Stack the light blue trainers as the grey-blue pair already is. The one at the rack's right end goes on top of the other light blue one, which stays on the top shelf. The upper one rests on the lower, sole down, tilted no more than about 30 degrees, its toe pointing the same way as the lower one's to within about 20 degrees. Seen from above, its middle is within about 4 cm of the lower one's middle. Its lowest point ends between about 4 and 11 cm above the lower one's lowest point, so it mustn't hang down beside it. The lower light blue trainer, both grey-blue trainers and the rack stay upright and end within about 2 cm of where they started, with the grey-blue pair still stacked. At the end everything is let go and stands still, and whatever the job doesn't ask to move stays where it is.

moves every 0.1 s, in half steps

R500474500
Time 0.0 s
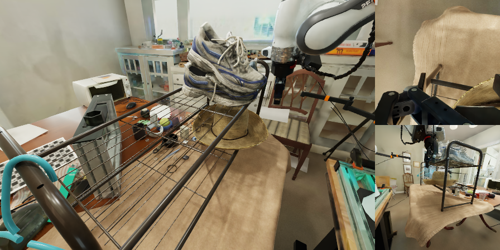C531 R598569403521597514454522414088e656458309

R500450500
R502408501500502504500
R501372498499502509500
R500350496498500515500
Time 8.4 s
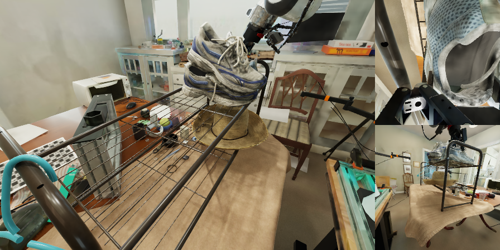C531 R554540434465590526440499420069e644459322

R500462500498490499490
R498424499495488492490
R498386503493488489490
R498356508489492479490
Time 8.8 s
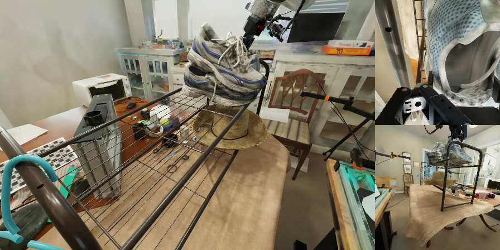C531 R554533432467593518445496417069e644459322

R501342514487496471490
R483352509486498466490
R463366503483502462490
R435408496487500467490
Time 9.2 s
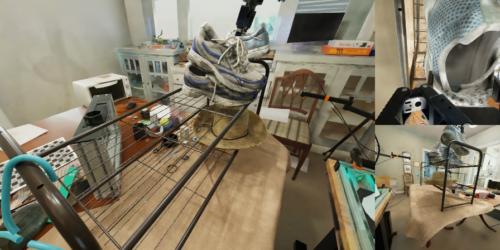C531 R554512427480598505449494414069e638460326

R415444491491498472490
R415472494494498478490
R425488493499500486490
R439492496503502490490
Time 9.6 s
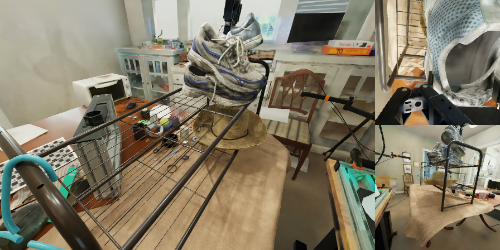C531 R541509422489599498454493412069e627465333

R452492495505504496490
R464488495504506498490
R471486494505506499490
R479486499505508499490
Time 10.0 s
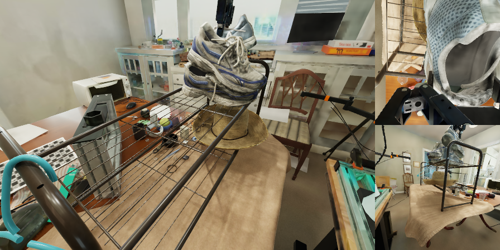C531 R535511419490599497456493411069e623467335

R485490502505508499490
R490496506505510499490
R491500507505510499490
R491502507507510500490
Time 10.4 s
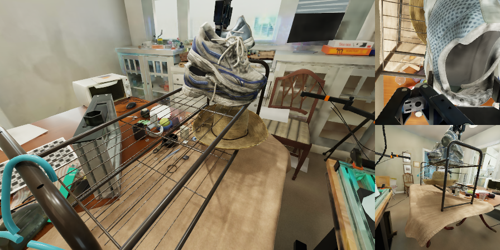C531 R534512418491600497456493411069e622467335

R491504507507508500490
R493500508507508500490
R497498510508510502490
R498494511508510502490
